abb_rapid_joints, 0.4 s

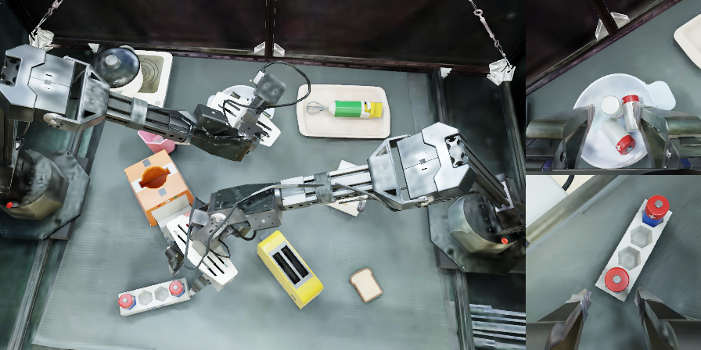R joints 8 40 -22 24 50 129, -167 123 60, -37 32 -87, 67 75 -1, 42. L joints 6 29 7 62 65 -87, 224 38 84, 81 0 -58, -30 -86 -41, 38. Camera -305 -25 877, 41 1 -91, 7 -100 2
T_ROB_R: MoveAbsJ [8.5,40.1,-21.6,24.4,49.8,128.8], vmax, fine, tool0;
T_ROB_R: g_MoveTo 41.7;
T_ROB_L: MoveAbsJ [6.4,29.0,6.8,62.3,65.0,-87.1], vmax, fine, tool0;
T_ROB_L: g_MoveTo 38.3;

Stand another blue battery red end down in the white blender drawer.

T_ROB_R: MoveAbsJ [8.7,39.9,-22.5,24.3,49.4,129.2], vmax, fine, tool0;
T_ROB_R: g_MoveTo 42.2;
T_ROB_L: g_MoveTo 38.4;
